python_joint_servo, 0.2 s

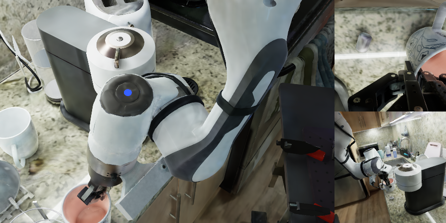R joints 6 31 4 -122 -31 166 68, 607 128 74, 26 -3 -97, 48 87 10, 7. Camera 425 450 744, 9 -64 -76, -99 -13 0
arm.servo_j([0.110, 0.546, 0.064, -2.133, -0.549, 2.896, 1.184])
arm.gripper.move(0.007)

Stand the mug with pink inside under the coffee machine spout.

arm.servo_j([0.107, 0.535, 0.069, -2.139, -0.545, 2.890, 1.181])
arm.gripper.move(0.000)
